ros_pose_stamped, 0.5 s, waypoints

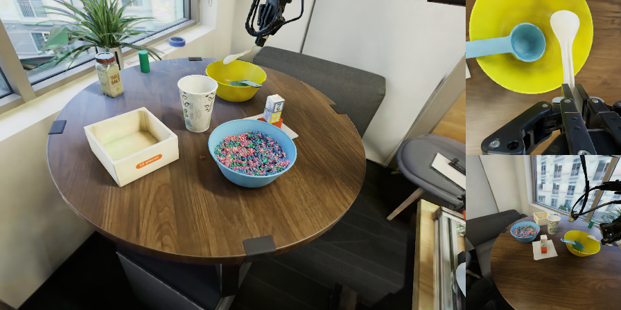R 737 -199 139, 18 19 -96, 74 -67 0, 9. Camera 421 514 392, 33 -66 -67, -85 -52 10
pose: {position: {x: 0.7366, y: -0.1992, z: 0.1388}, orientation: {x: -0.906, y: -0.402, z: -0.123, w: 0.052}}
gripper: {position: 0.0093}

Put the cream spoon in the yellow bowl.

pose: {position: {x: 0.7323, y: -0.1976, z: 0.0972}, orientation: {x: -0.904, y: -0.405, z: -0.124, w: 0.058}}
gripper: {position: 0.0004}
